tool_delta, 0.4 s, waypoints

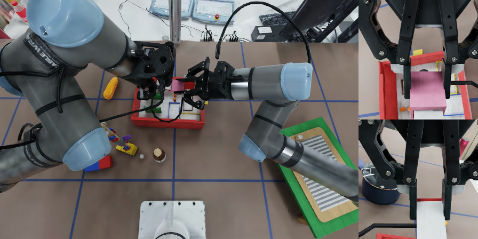R 7 455 284, -80 53 29, 12 -32 94, 35. L -56 432 283, 29 92 28, -13 32 -94, 28. Camera 788, 1 93 36, 100 -1 0

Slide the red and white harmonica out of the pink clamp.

R500500500500500500465 L480500483500499501472
